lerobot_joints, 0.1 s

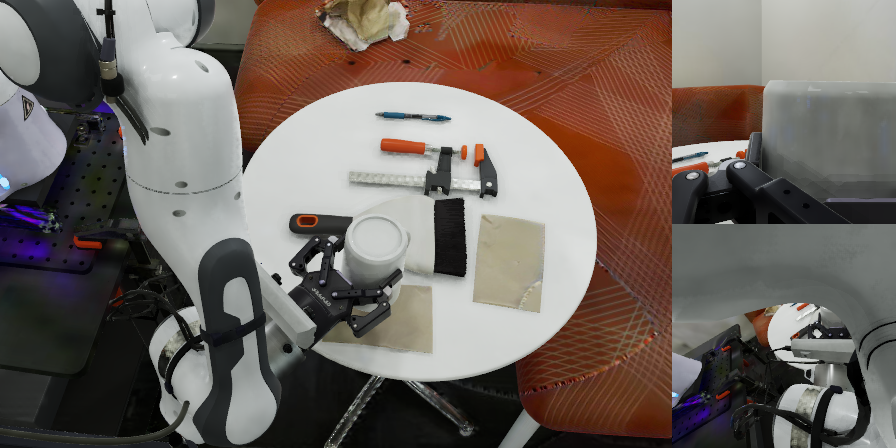R joints -19 66 -21 -107 109 64 12, 556 -111 143, 65 74 16, 75 -66 1, 87. Camera 557 -610 931, -7 56 -82, 99 12 0
{"j1.pos": -19.5, "j2.pos": 66.5, "j3.pos": -20.7, "j4.pos": -106.9, "j5.pos": 109.3, "j6.pos": 64.3, "j7.pos": 12.3, "grip.pos": 98}

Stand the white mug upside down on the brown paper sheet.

{"j1.pos": -23.5, "j2.pos": 75.3, "j3.pos": -18.9, "j4.pos": -96.2, "j5.pos": 109.6, "j6.pos": 61.0, "j7.pos": 13.9, "grip.pos": 52}
